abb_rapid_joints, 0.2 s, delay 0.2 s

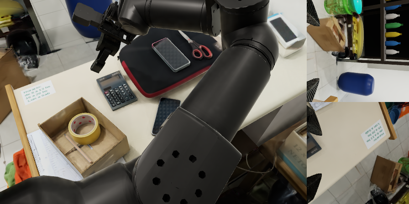R joints -115 -66 120 -99 -66 36 23, 570 -307 136, 47 33 -82, 77 -60 20, 76. L joints -2 11 2 -119 10 42 -6, 594 234 95, 95 -15 -27, -15 -99 0, 95. Camera -89 -157 723, 53 -31 -79, -51 -86 0
T_ROB_R: MoveAbsJ [-114.7,-66.4,119.6,-99.2,-65.5,36.1,23.0], vmax, fine, tool0;
T_ROB_R: g_MoveTo 75.8;
T_ROB_L: MoveAbsJ [-1.7,10.8,2.4,-119.1,9.9,41.5,-6.3], vmax, fine, tool0;
T_ROB_L: g_MoveTo 94.6;

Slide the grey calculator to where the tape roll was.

T_ROB_R: MoveAbsJ [-114.8,-66.4,119.3,-99.4,-65.6,35.9,22.9], vmax, fine, tool0;
T_ROB_R: g_MoveTo 75.0;
